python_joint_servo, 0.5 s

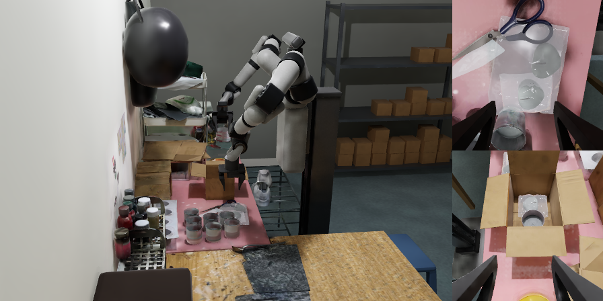R joints -43 103 -76 -112 31 -34 -51, 246 -264 241, 6 76 -64, 100 -8 0, 50. L joints -66 51 -102 -123 24 50 -19, 248 118 121, -1 -9 -100, -100 3 1, 56. Camera 453 1796 897, -10 -93 -34, -99 11 0
right.servo_j([-0.755, 1.801, -1.328, -1.956, 0.549, -0.587, -0.884])
right.gripper.move(0.050)
left.servo_j([-1.145, 0.898, -1.780, -2.140, 0.415, 0.865, -0.333])
left.gripper.move(0.056)

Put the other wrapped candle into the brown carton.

left.servo_j([-1.110, 0.929, -1.818, -2.092, 0.371, 0.822, -0.307])
left.gripper.move(0.055)
